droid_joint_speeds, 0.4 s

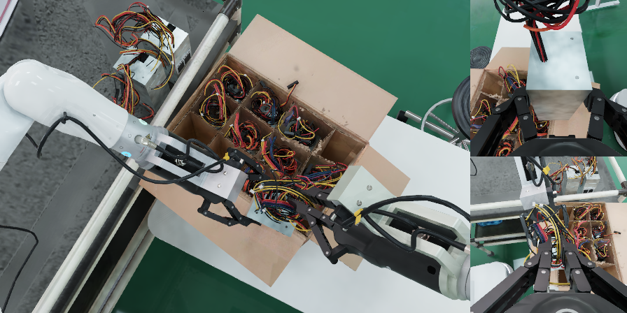R joints 149 -52 -91 53 -39 -95 46, 414 -36 409, 18 72 -67, 97 -24 0, 11. L joints -118 46 85 -65 43 78 -14, 424 6 231, 6 -78 -62, -99 6 -16, 63. Camera 249 -9 1070, 27 11 -96, 38 -92 0

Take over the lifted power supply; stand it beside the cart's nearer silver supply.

[0.02, 0.00, -0.01, 0.03, -0.01, 0.02, 0.04, 0.61, 0.01, 0.00, -0.01, 0.00, 0.00, 0.00, 0.00, 0.78]
